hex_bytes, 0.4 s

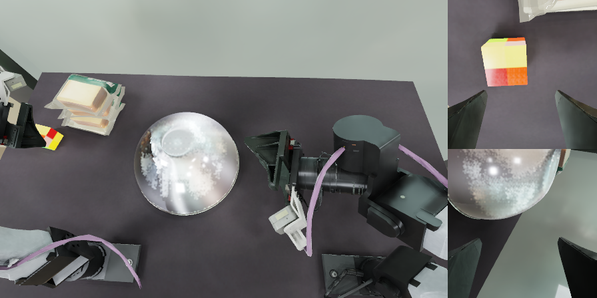R 58 411 164, -88 43 21, -42 -90 11, 87. L -506 476 241, 15 91 37, 95 -3 -30, 77. Camera 555, -2 92 39, 100 3 0

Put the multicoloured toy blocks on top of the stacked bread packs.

8008008008008008000007FD80F7FE8097F28191FD
